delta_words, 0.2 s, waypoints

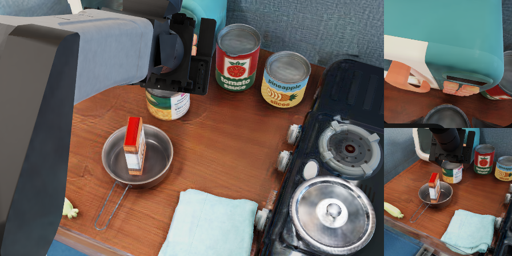R -33 537 463, 12 74 66, 98 -1 -18, 74. Camera 579, 0 81 58, 100 0 0

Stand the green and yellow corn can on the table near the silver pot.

R left 1 down 2 near 2 tipaway 0 close 2
